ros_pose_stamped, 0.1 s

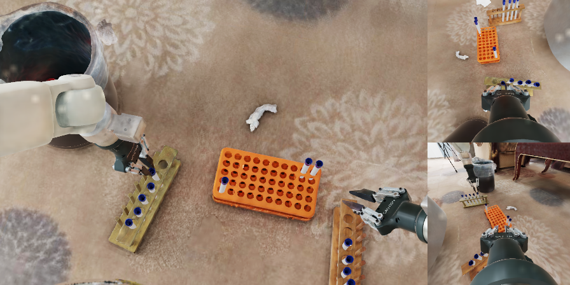R 452 -179 204, 27 65 -71, 93 -38 0, 24. L 409 233 121, 1 -34 -94, -100 0 -1, 14. Camera 87 -15 1212, 36 12 -92, 31 -95 0
right_pose: {position: {x: 0.4523, y: -0.1786, z: 0.2044}, orientation: {x: -0.768, y: -0.515, z: -0.317, w: 0.213}}
right_gripper: {position: 0.0242}
left_pose: {position: {x: 0.4086, y: 0.2332, z: 0.1206}, orientation: {x: 0.694, y: -0.699, z: 0.126, w: 0.117}}
left_gripper: {position: 0.0142}

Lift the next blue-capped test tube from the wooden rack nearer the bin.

right_pose: {position: {x: 0.4523, y: -0.1787, z: 0.2045}, orientation: {x: -0.768, y: -0.514, z: -0.317, w: 0.213}}
right_gripper: {position: 0.0254}
left_pose: {position: {x: 0.4081, y: 0.2313, z: 0.1209}, orientation: {x: 0.694, y: -0.699, z: 0.126, w: 0.118}}
left_gripper: {position: 0.0000}
